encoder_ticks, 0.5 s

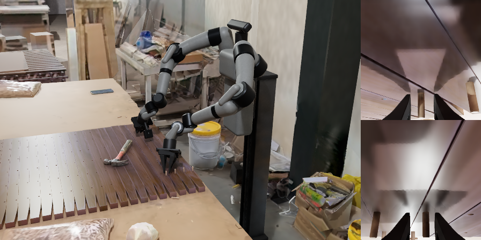R joints -71 23 -105 -79 -7 56 -56, 447 -238 39, 10 -55 -83, 99 16 1, 19. L joints -45 48 -78 -104 -66 37 -78, 445 250 39, 28 51 -82, -87 49 0, 18. Camera 902 1708 826, -31 -89 -34, -94 34 0
1243,2308,856,1149,1964,2680,1410,19,1533,2595,1166,863,1298,2463,1164,18

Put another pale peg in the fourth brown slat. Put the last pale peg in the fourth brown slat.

1213,2320,848,1118,1969,2692,1402,20,1510,2621,1161,822,1306,2463,1146,20
